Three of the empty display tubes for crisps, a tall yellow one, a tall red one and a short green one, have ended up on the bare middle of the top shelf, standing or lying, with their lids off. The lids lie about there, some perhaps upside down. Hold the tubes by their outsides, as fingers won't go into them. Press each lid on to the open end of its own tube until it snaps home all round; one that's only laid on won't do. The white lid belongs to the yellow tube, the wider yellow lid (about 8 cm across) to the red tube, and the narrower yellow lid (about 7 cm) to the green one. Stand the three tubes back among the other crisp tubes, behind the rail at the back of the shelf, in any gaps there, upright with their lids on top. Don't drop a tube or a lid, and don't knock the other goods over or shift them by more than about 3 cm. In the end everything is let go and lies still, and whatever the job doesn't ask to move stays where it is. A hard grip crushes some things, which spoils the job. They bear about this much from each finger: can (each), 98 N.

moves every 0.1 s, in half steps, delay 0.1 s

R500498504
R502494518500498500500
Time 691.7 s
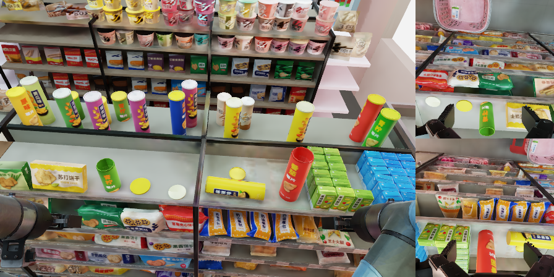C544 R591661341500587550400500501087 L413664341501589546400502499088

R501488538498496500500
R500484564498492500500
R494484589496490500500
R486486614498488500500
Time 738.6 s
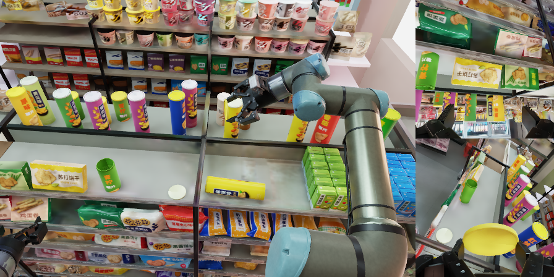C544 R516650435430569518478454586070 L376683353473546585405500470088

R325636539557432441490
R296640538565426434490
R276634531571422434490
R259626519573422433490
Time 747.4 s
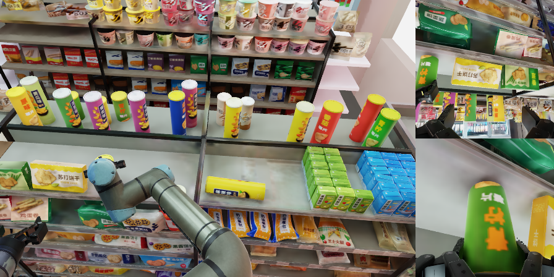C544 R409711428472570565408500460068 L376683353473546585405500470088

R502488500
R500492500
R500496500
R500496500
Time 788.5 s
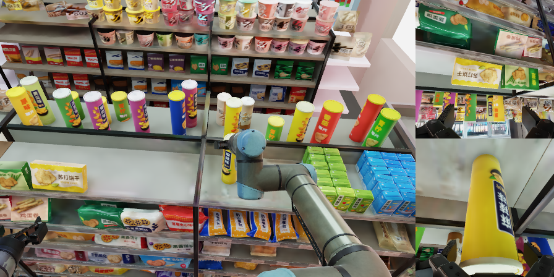C544 R530690440493571570401500490087 L376683353473546585405500470088

R500510500
R500506500
R500504500500500500462
R500502500500500500462
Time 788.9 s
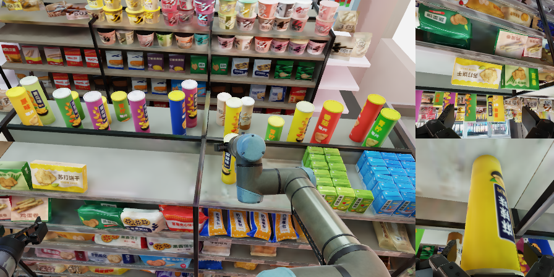C544 R530691440493570571401500490087 L376683353473546585405500470088

R500502500500500500463
R500502500500500500479
R500502500500500500482
R500500500500500500482
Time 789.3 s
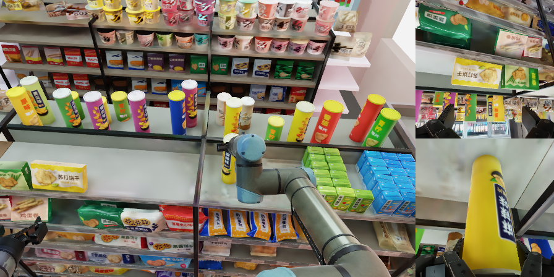C544 R530691440493570571401500490068 L376683353473546585405500470088

R500488500500500500482
R500476500
R500466500
R500456500
R500462500
R500474500
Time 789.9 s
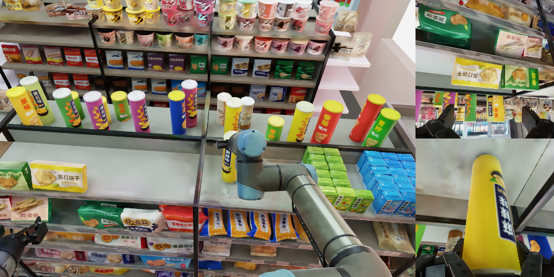C544 R530687440493570571401500490068 L376683353473546585405500470088

R500486500
R500490500
R500490500
R500492500
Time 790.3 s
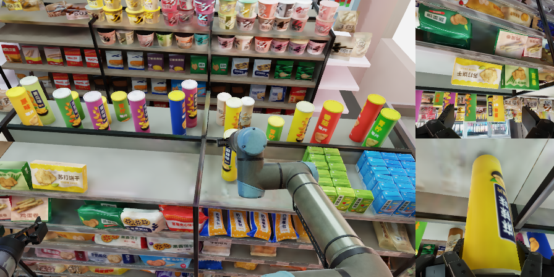C544 R530686440493570571401500490068 L376683353473546585405500470088

R500496500
hold
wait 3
R507488511498498500490
R527458538498494500490
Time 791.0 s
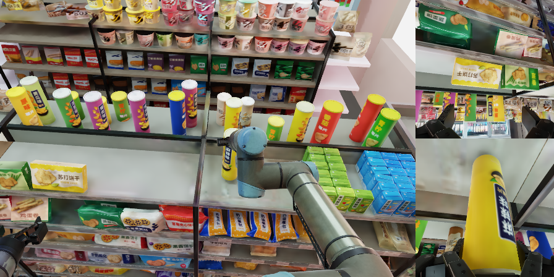C544 R530685440493570571401500490068 L376683353473546585405500470088

R554420570498488500490
R580396587498484500490
R590386585498482500490
R584396565498484500490
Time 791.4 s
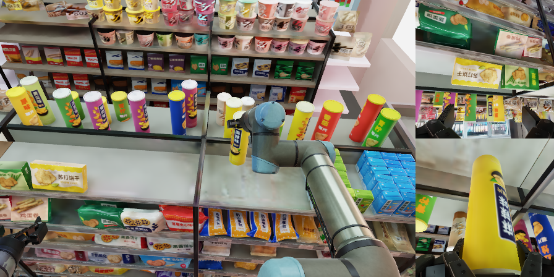C544 R542666454486570570402500481068 L376683353473546585405500470088

R558430539500488500490
R528470518
R506500505
R502508502
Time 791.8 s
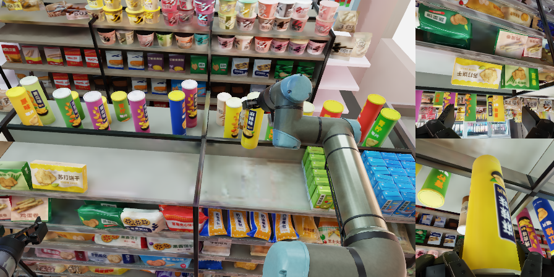C544 R549657458483570569403500476068 L376683353473546585405500470088

R500508502
R500508502
R500506502
R502504502
hold
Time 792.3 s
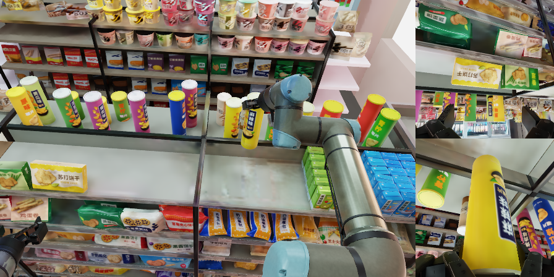C544 R549657459483570569403500476068 L376683353473546585405500470088

hold
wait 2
R503500510
R509500539
R521502575500496500490
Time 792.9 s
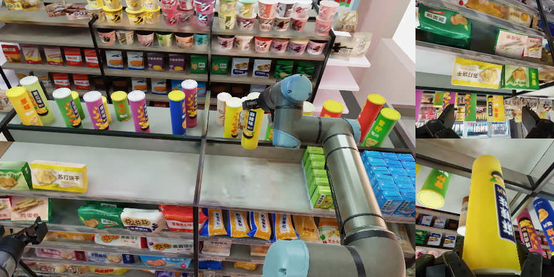C544 R550657461483570569403500476068 L376683353473546585405500470088

R531508604
R538516615500494500490
R540524615500494500490
R539530599500494500490
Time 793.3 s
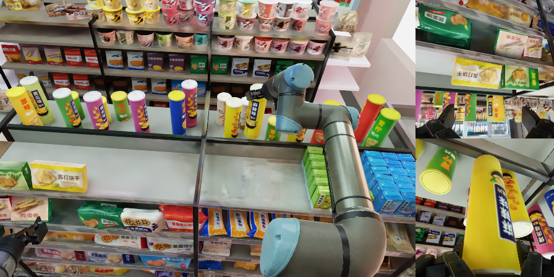C544 R556659480480570568404500472068 L376683353473546585405500470088

R533532575500494500490
R520524546
R510512521
R503504506
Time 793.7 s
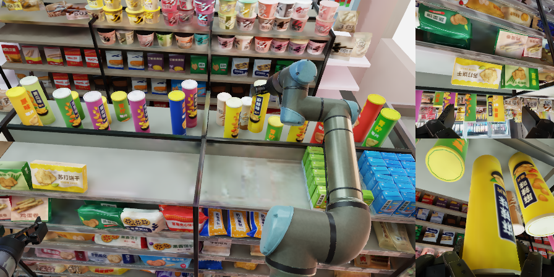C544 R560664491479570568405500470068 L376683353473546585405500470088

hold
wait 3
R500524502
R500578504
R500628502
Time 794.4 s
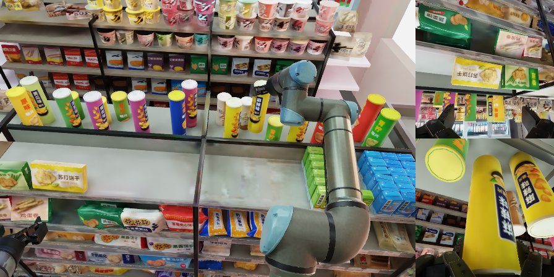C544 R561667491479570568405500470068 L376683353473546585405500470088

R499614494
R499558494
R500510496
R500492500
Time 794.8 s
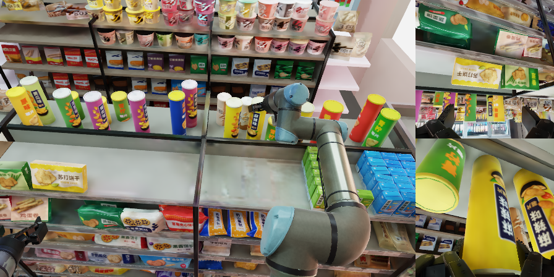C544 R561684491479570568405500470068 L376683353473546585405500470088

R500494498
R500494498
R500496498
R500494500
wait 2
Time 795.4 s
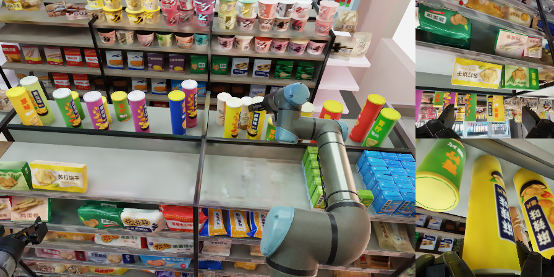C544 R561684491479570568405500470068 L376683353473546585405500470088

hold
R500502500
hold
R500506500
R500506500
R500508500
R500506500
R500508500
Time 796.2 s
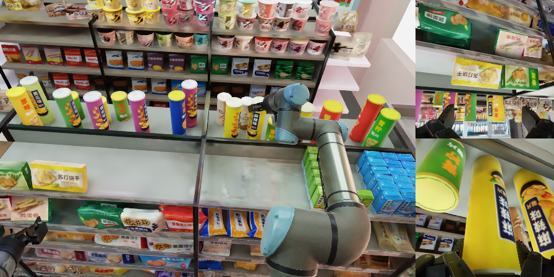C544 R561685491479570568405500470068 L376683353473546585405500470088

R500508500
R500508500
R500508500
R500508500
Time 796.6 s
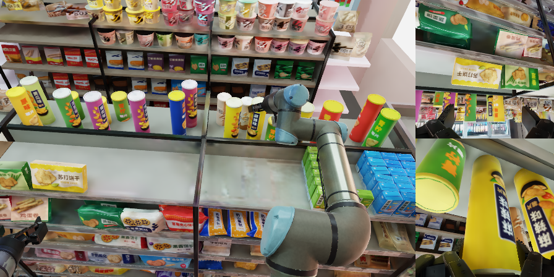C544 R561685491479570568405500470068 L376683353473546585405500470088

R500506500
R500506500
R500506500
R500506500
R500506500
R500506500
R500506500
R500506500
R500506500
R500506500
R500506500500500500520
R500506500500500500520
R500506500500500500520
R500502500500500500513
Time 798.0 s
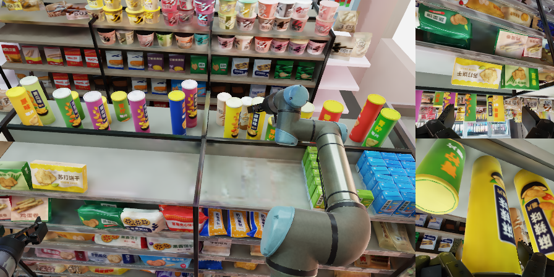C544 R560685491479570568405500470080 L376683353473546585405500470088

hold
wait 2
R508464475
R523388416
R533324353
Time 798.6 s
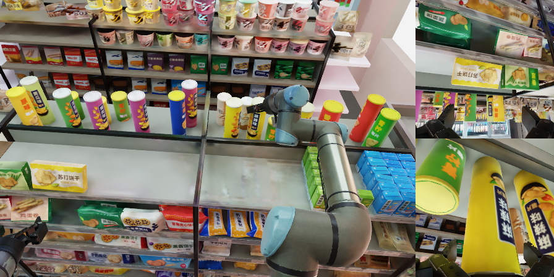C544 R561683488479570568405500470087 L376683353473546585405500470088

R529334353
R515408416
R504472476
hold
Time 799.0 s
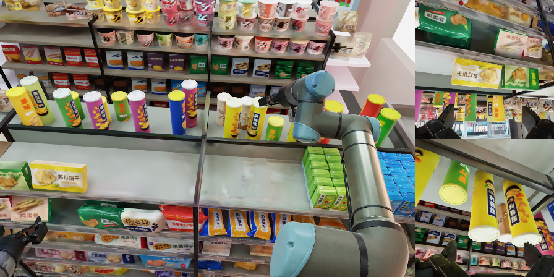C544 R566659468479570568405500470087 L376683353473546585405500470088

hold
hold
hold
hold
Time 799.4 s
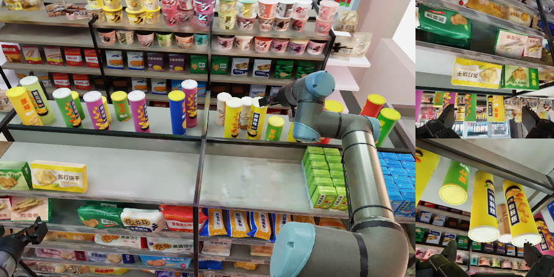C544 R566659468479570568405500470087 L376683353473546585405500470088

hold
hold
hold
hold
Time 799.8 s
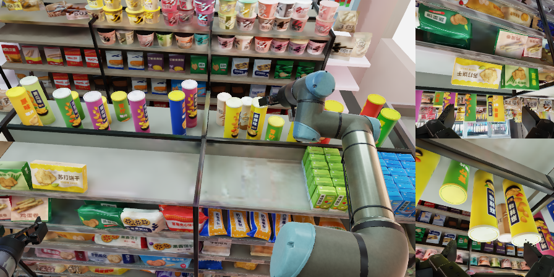C544 R566659468479570568405500470087 L376683353473546585405500470088

hold
hold
hold
hold
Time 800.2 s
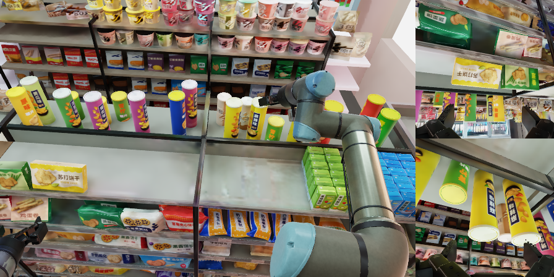C544 R566659468479570568405500470087 L376683353473546585405500470088

done
